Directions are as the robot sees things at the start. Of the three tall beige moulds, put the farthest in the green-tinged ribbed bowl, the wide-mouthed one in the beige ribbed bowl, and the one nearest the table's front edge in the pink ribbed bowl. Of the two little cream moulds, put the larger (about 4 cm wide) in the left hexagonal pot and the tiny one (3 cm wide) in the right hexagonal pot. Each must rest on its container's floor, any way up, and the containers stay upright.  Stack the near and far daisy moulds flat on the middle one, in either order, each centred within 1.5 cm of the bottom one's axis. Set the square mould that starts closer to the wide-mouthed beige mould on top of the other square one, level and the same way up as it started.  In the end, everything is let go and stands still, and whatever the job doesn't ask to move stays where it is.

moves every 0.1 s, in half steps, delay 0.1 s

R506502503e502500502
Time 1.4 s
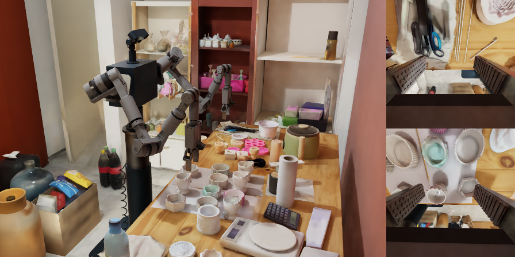C520 R500677599498600501466500406082e459651601 L556689808499600503464502407082e523668824

R525506512500494498500e507498509
R548508527501490494500e515496515
R566512541501488492500e522494524
R585514554501486490500e527490531
R600516572503482488500e533486537
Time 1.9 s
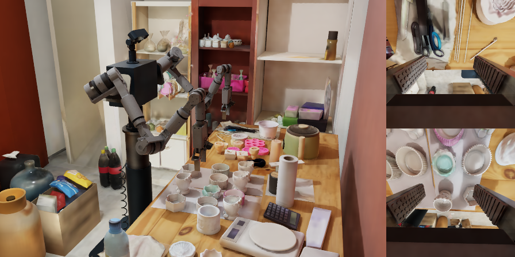C520 R514679606504600501472502404082e463650606 L556689808499600503464502407082e523668824

R610518589503480486500e536484544
R616520610501480486500e538480548
R618520626502480484500e541474552
R615518638502478484500e539472556
R610520649502478482500e539468558
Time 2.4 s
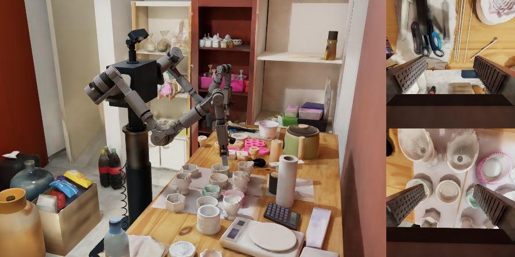C520 R546685635518598504490506401082e473644618 L556689808499600503464502407082e523668824

R601520659502480482500e536466560
R589516657500482482500e534464562
R580518652500482482500e530464561
R570518649500482480500e526462559
R559516638498484480500e523464556
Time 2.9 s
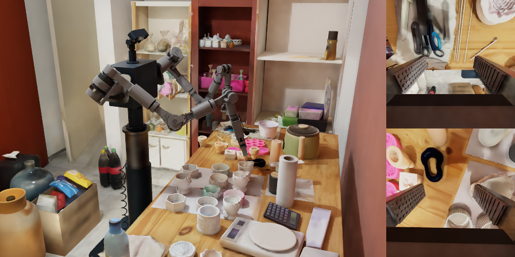C520 R571690675534593509507507401082e482635634 L556689808499600503464502407082e523668824

R552512622498486480500e519462556
R546508609498488482500e517464552
R539506592496490482500e513466550
R535502576496492482500e510470541
R528500561497492486500e507474535
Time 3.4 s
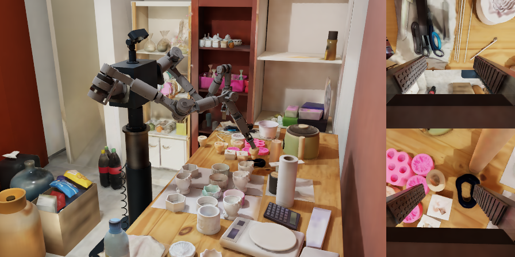C520 R584692702550586511517502401082e486626646 L556689808499600503464502407082e523668824

R522500544497494488500e505478527
R515498534499494490500e502484520
R508498521498496496500e501492512
R503500508e501496510
R499500506
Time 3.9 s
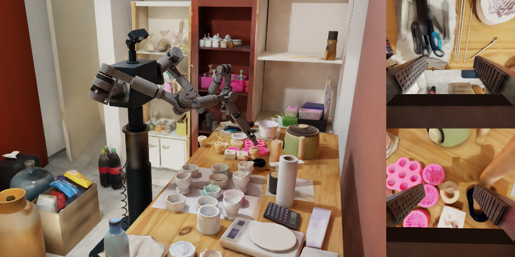C520 R587692709555583511519500402082e487622651 L556689808499600503464502407082e523668824

R500500504
hold
R500502504
hold
hold
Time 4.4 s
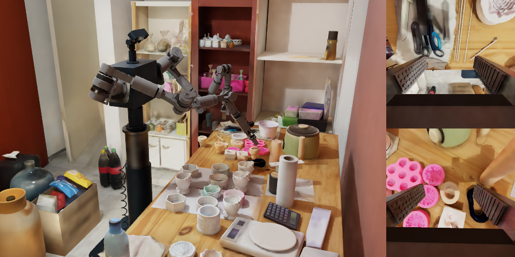C520 R587692709555583511520500402082e487622652 L556689808499600503464502407082e523668824

hold
R500512502
R502524502
R502526504500500498500
R500516502
R498518500
R500526500
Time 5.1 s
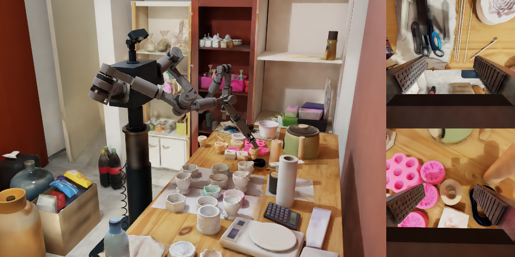C520 R588696710556582512521500402082e486624653 L556689808499600503464502407082e523668824

R500528500
R498520500
R498512502
R500510500e502492498
R500506500500500500460e504490498
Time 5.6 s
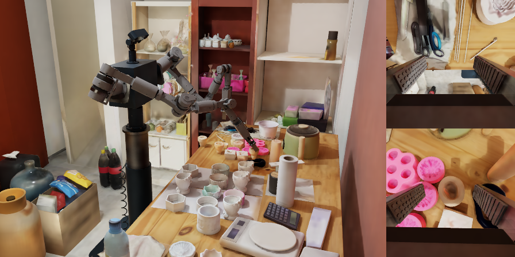C520 R588702710555582512520500402082e485625654 L556689808499600503464502407082e523668824

R500502496500500500460
R500500500500500500460
R500500500500500500474
R500500500500500500480
R500502498500500500480
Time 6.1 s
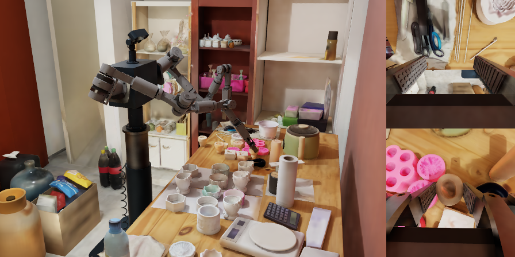C520 R587702711556582512521500402048e486624654 L556689808499600503464502407082e523668824

R500500500500500500480
R500490500
R500480500
R500464500
R502452500
R504432500
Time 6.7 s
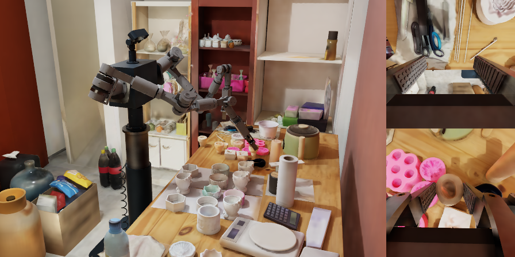C520 R587696711555583512521500402048e487621651 L556689808499600503464502407082e523668824

R500420500
R487408485500492498490
R475400471500484498490
R486444475500492500490
R501488490
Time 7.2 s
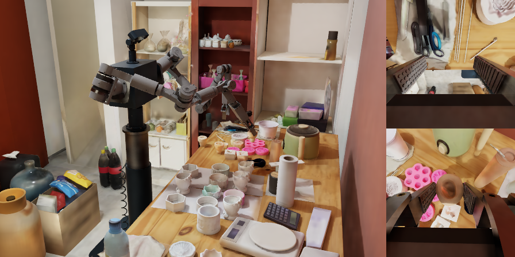C520 R585673706555582515526500403048e489615642 L556689808499600503464502407082e523668824

hold
hold
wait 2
R497504492500498500490e499506488
R491512467504492502490e492518455
R480524436506486505490e482534416
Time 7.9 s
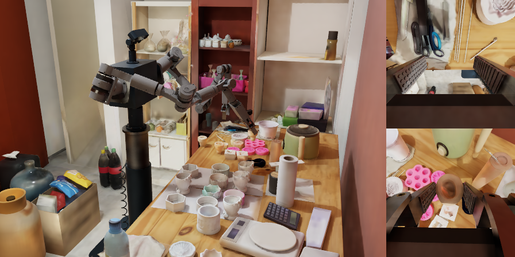C520 R582675706553582519531502405048e487617634 L556689808499600503464502407082e523668824

R467532400506482503490e467548380
R450536375506476503490e446554352
R425534360504472500490e425550340
R401534358502468498490e401544336
R380532366498466496490e388528346
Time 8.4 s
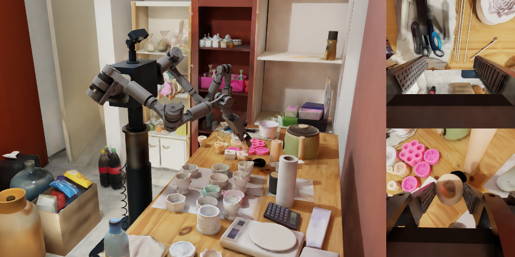C520 R566683675546582536555506416048e472627601 L556689808499600503464502407082e523668824

R365530376496468498490e381512360
R361524398492468497490e385498384
R373520421492470497490e400488410
R396514450494476499490e424482436
R439510466494488501490e457486466
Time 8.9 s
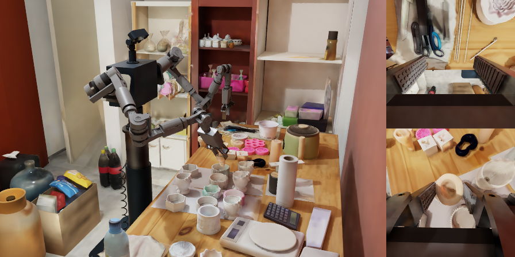C520 R534687654537582544576501435048e448629574 L556689808499600503464502407082e523668824

R477504486e485494489
R496502498
hold
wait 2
R507500509
R514502519
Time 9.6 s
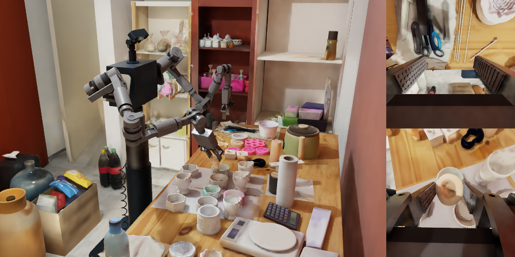C520 R529688652535583544579500438048e444628571 L556689808499600503464502407082e523668824

R518502524
R516504524
R516504524
R516502524
R516502524
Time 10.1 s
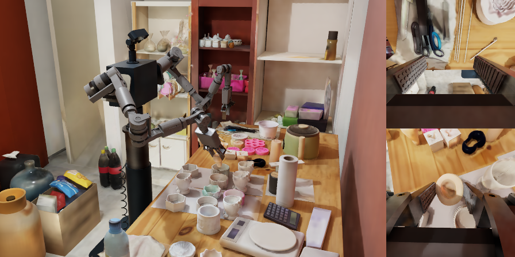C520 R534689658535583544579500438048e449630575 L556689808499600503464502407082e523668824

R518502524
R512502517
R503512506
R500524502
R500528500
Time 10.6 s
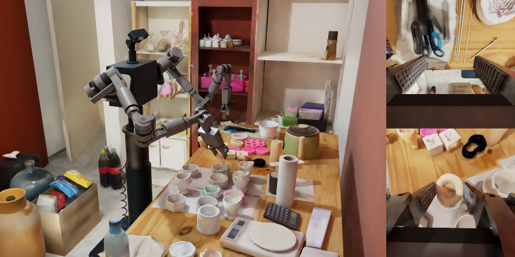C520 R537691661535583544578500438048e452632578 L556689808499600503464502407082e523668824

R500526500
R500524500
R500522502
R498520500
R498514500
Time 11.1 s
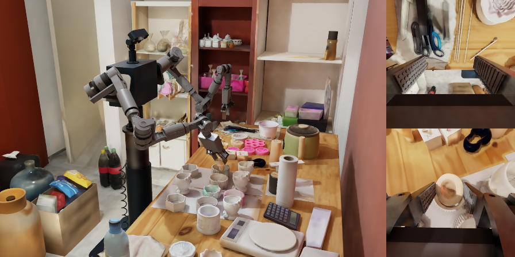C520 R536697661535583544578500438048e451635579 L556689808499600503464502407082e523668824

R500512500
R500510500
R500506500502500500514
R500502500502500500511
R500502500500500500509
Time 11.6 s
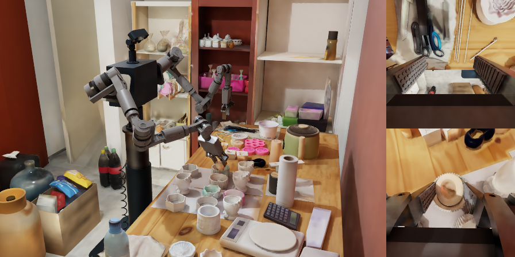C520 R536700661535583544578500438055e450637580 L556689808499600503464502407082e523668824

hold
hold
hold
hold
R500492500500500500524
R500484500500500500524
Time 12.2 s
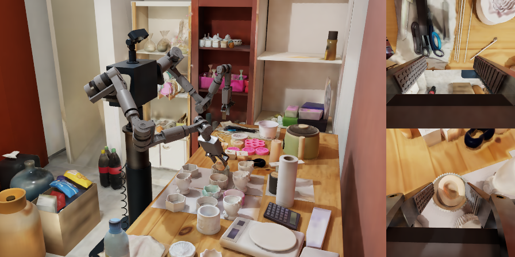C520 R536700661535583544578500438062e450636580 L556689808499600503464502407082e523668824

R500470498500500500518
R500456500500500500505
R502472500
R502494500
hold
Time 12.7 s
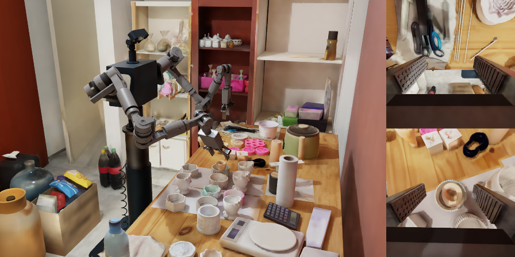C520 R537692662535582545579500439080e453633580 L556689808499600503464502407082e523668824

hold
R505500509e509502509
R521502532500496502500e533506531
R539504570498490504500e562508564
R548502607495486506500e587506597
R543498641493480507500e598498626
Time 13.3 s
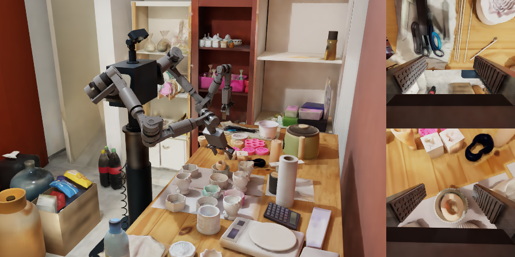C520 R544694674530585544582501442080e463633593 L556689808499600503464502407082e523668824

R529496662491474507500e598484646
R509494672487470507500e591470662
R488494666481468508500e574458666
R473490652477470506500e557450662
R464490623480474504500e535452640
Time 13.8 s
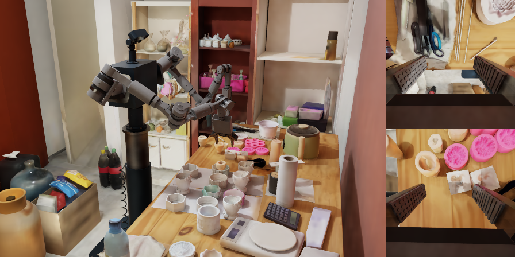C520 R544694715512592536594501465080e483628629 L556689808499600503464502407082e523668824

R465494591483478504500e518462608
R477494554490486501500e508476567
R490496523496494500500e502490524
R500498504
hold
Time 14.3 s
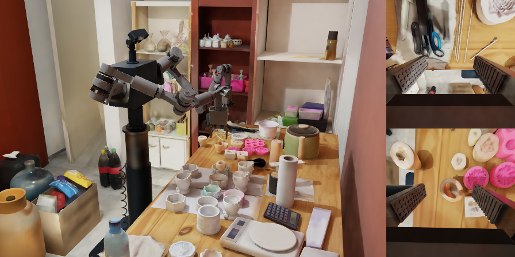C520 R539693728507595529597501476080e487621647 L556689808499600503464502407082e523668824

hold
hold
R502512498
R504524496
R504514498
R500516498
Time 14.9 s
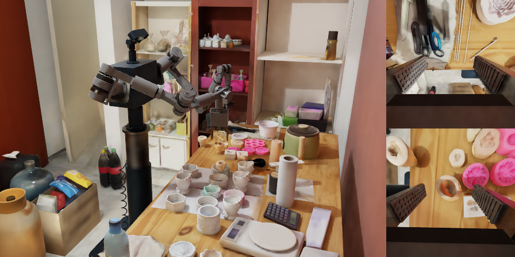C520 R540696726507596529597501475080e487622647 L556689808499600503464502407082e523668824

R500524500
R498528500
R500518500
R500512500
R500510502
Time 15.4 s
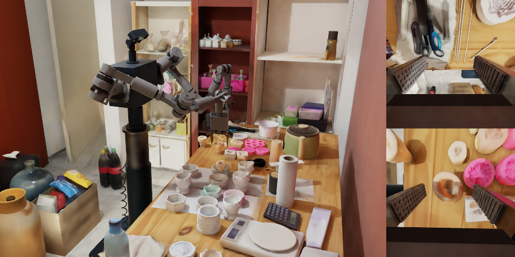C520 R540701726507595529597500475080e486624648 L556689808499600503464502407082e523668824

R500506502500500500460e502492496
R500502500500500500460e505490494
R500500496498500498465
R500498500500500498481
R500500500500500500481
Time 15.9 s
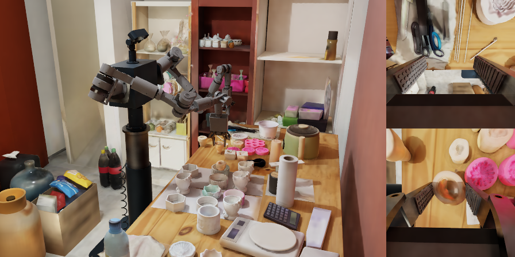C520 R540702727508596529597499476055e486624648 L556689808499600503464502407082e523668824

R500500500500500500481
R500490500
R500480500
R500464500
R502452500
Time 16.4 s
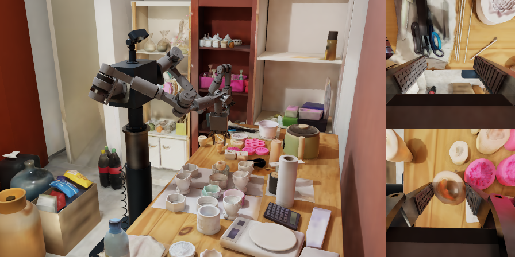C520 R540700726507596528597500476055e487622646 L556689808499600503464502407082e523668824

R500428480
R498404462500498500490
R498404441500496500490
R499412430
R499414424498496498490
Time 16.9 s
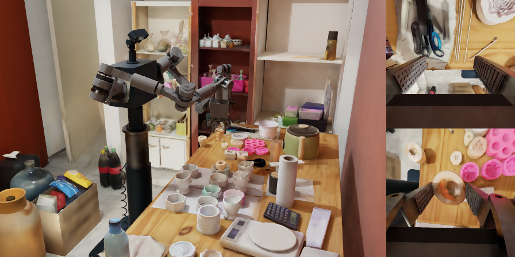C520 R538676715506596529598501478055e489612637 L556689808499600503464502407082e523668824

R497412425
R500450456
R503490486
hold
hold
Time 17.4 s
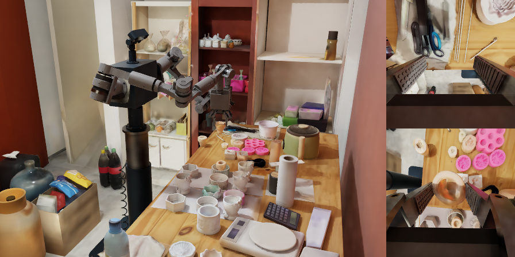C520 R538665705507596528598499479055e489606626 L556689808499600503464502407082e523668824

hold
hold
R504506480502500500490e496508483
R512522423506500503490e484524440
R516542353506502503490e462542392
R510560294506506503490e438552357
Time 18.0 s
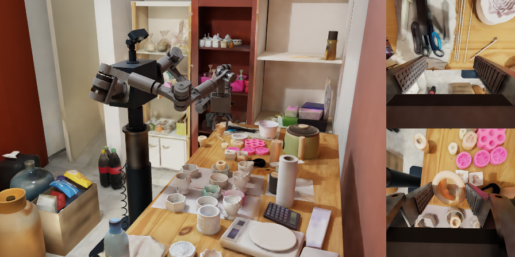C520 R540669690505595532598501480055e483610615 L556689808499600503464502407082e523668824

R491570260504506502490e413550343
R468572246498506502490e394538347
R450562266492504499490e392522369
R446542314492502499490e405508400
R461526384494502501490e439500442
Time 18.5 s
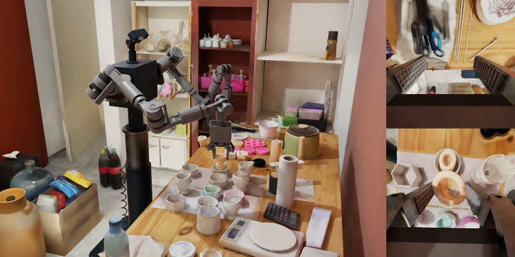C520 R531685630506595529598501478055e464619583 L556689808499600503464502407082e523668824

R484510454e476500478
R497502492
hold
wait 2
R503502512
R506506523
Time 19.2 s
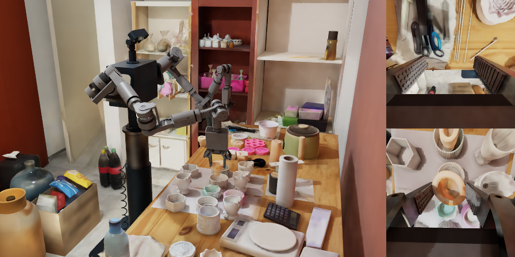C520 R530686625506596528597500478055e458619577 L556689808499600503464502407082e523668824

R505508527
R502506518
R502510516
R504514520
R504512518
